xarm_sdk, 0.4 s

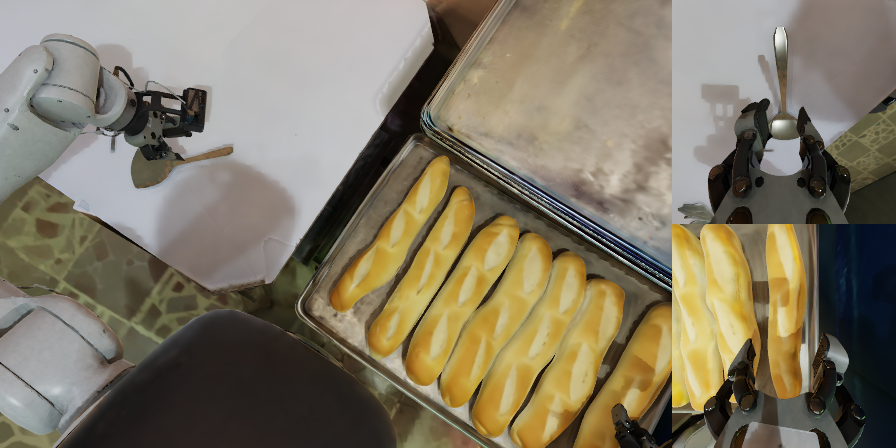R 367 -510 98, 61 -3 -79, -6 -100 0, 86. L 326 430 105, 18 -24 -95, -82 -57 -1, 34. Camera 208 -10 890, 20 13 -97, 56 -83 0
right.set_servo_cartesian([367.3, -510.0, 97.9, -179.7, -38.0, -3.4])
right.set_gripper_position(604)
left.set_servo_cartesian([326.1, 430.0, 105.1, -179.4, -17.7, -55.8])
left.set_gripper_position(241)

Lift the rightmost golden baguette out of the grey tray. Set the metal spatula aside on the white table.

right.set_servo_cartesian([366.6, -511.1, 96.2, -179.9, -37.2, -3.0])
right.set_gripper_position(599)
left.set_servo_cartesian([321.2, 433.9, 97.0, -180.2, -16.0, -56.6])
